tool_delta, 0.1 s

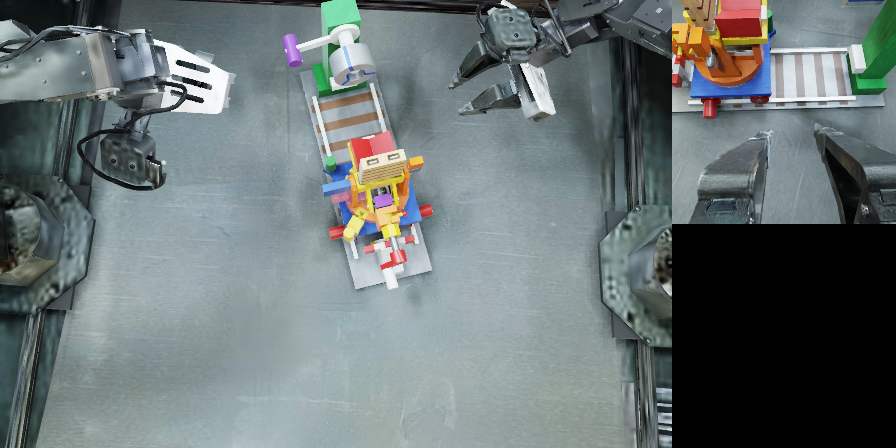R 170 804 378, -74 65 -19, -25 -1 97, 30. L -162 691 356, 14 91 40, 96 -2 -29, 29. Camera 948, 1 97 25, 100 -1 0

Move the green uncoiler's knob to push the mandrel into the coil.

done
